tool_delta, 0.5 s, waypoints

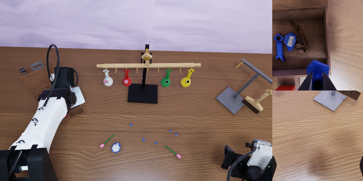R 360 665 131, 16 63 76, 98 0 -21, 96. L -250 729 347, -21 89 41, 90 1 43, 14. Camera 849, 2 88 47, 100 -2 0

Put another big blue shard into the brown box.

R500500500500500500500 L542482556503509493486
